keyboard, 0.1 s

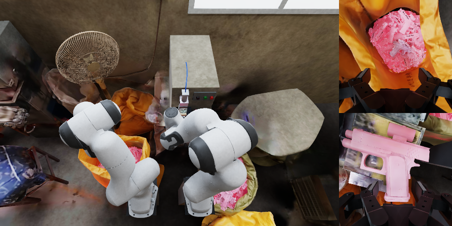R 49 1113 444, 8 100 2, 28 0 -96, 65. L -411 1227 425, 0 100 -1, -51 0 -86, 85. Camera 1146, 2 88 48, 100 -2 0

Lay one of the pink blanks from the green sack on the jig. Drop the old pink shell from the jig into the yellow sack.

R> r8
